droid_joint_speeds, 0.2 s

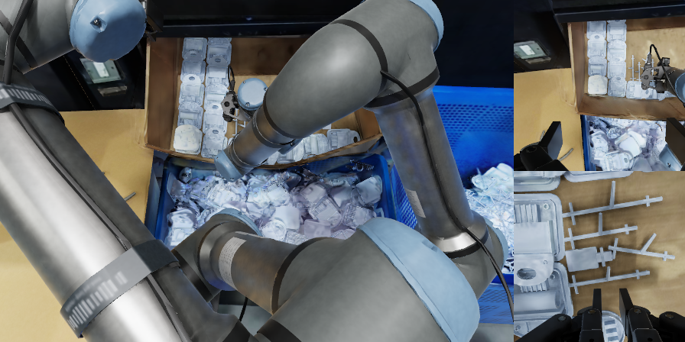R joints -45 -131 -111 -7 70 -42, 618 77 -5, 49 0 -87, 87 -13 48, 17. L joints -44 -53 -109 -84 70 40, 374 281 485, 52 3 -86, 1 -100 -3, 88. Camera -146 22 856, 55 5 -83, 5 -100 -3

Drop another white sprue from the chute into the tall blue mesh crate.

[-0.02, -0.18, 0.14, 0.05, 0.01, -0.02, 0.81, 0.00, 0.00, 0.00, 0.00, 0.00, 0.00, 0.00]
